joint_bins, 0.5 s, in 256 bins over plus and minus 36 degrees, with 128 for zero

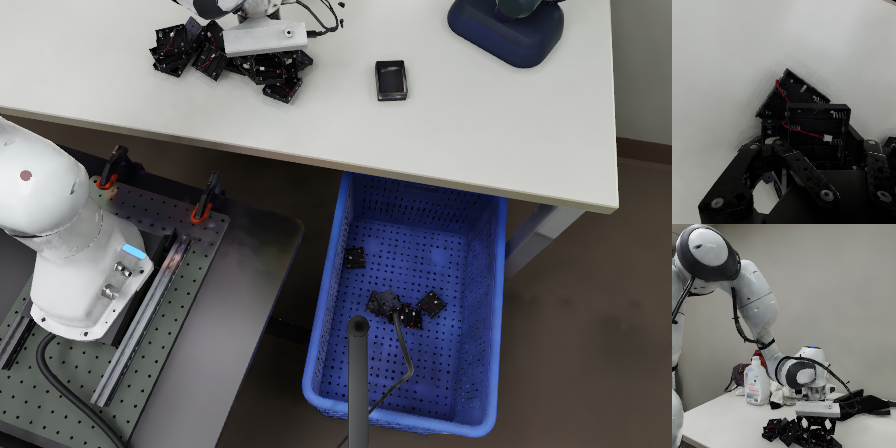R joints -9 8 -10 -145 2 153 -48, 434 -156 56, -1 0 -100, -43 90 0, 59. Camera -152 -481 831, 37 12 -92, 30 -95 0

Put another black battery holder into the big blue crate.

130 106 125 129 120 105 134 53
